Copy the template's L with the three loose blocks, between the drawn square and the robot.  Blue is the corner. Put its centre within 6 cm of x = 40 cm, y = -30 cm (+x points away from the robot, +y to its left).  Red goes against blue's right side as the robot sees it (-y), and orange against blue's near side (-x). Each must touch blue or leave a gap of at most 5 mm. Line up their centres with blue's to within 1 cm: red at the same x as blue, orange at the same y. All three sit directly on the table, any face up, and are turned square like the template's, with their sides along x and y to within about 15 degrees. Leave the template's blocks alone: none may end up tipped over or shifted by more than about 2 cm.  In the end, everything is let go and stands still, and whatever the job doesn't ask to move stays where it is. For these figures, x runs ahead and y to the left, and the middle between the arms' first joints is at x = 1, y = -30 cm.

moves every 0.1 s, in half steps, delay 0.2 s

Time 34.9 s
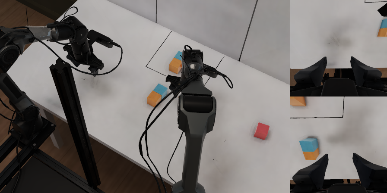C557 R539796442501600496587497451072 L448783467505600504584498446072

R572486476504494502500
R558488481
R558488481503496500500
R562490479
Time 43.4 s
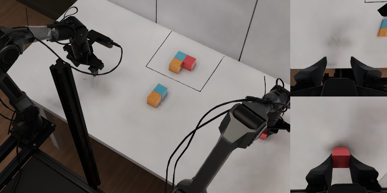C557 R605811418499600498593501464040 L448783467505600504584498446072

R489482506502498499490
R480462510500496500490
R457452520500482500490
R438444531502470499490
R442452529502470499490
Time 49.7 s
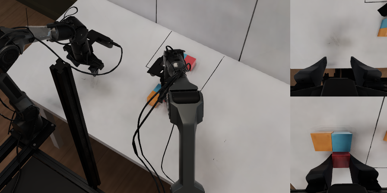C557 R523810454500600497553502585040 L448783467505600504584498446072

R499506506
R499504506
R499504506
R499504506
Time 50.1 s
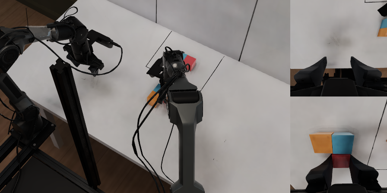C557 R522811453500600497553503585040 L448783467505600504584498446072

R499504506
R499504506
R498504504
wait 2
R500504497
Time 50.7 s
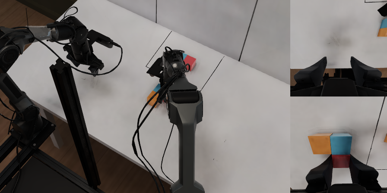C557 R522811455500600498554501584040 L448783467505600504584498446072

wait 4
R500502497500498500534
R500502497500498500534
R502502499500498500528
R501498502500500500508
hold
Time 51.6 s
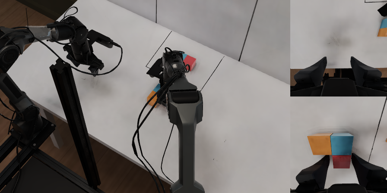C557 R522812454500600498554501584068 L448783467505600504584498446072

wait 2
R501468502
R501442502
R501404484
R502376466
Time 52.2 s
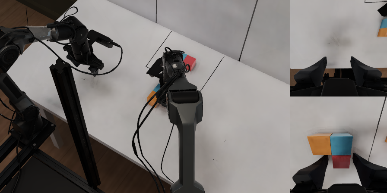C557 R522811454500600498554501584072 L448783467505600504584498446072

R501388449
R502416436
R501456449
R500478470
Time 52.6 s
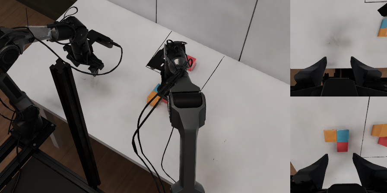C557 R523794450500600501554499584072 L448783467505600504584498446072

R499488486
R498490491
R498490491
R500490493
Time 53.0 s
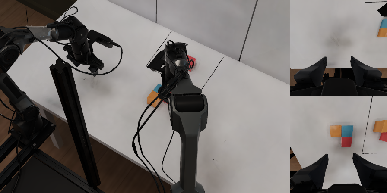C557 R523791446500600500554500584072 L448783467505600504584498446072

R500490493
R500490493
R500490493
R500490493
R498492494
R499494496
R498496497
R499498498
hold
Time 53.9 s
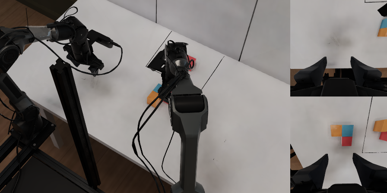C557 R523790446500600500554500584072 L448783467505600504584498446072

hold
hold
hold
hold
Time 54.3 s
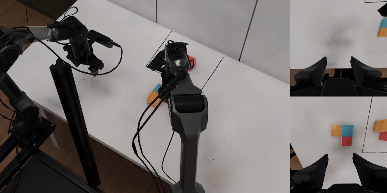C557 R523790446500600500554500584072 L448783467505600504584498446072

hold
hold
hold
hold
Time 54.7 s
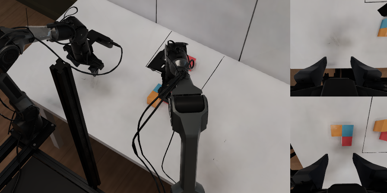C557 R523790446500600500554500584072 L448783467505600504584498446072

hold
hold
hold
hold
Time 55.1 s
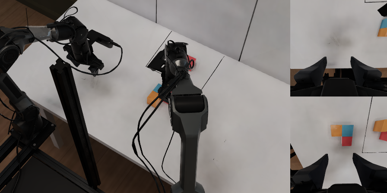C557 R523790446500600500554500584072 L448783467505600504584498446072

done
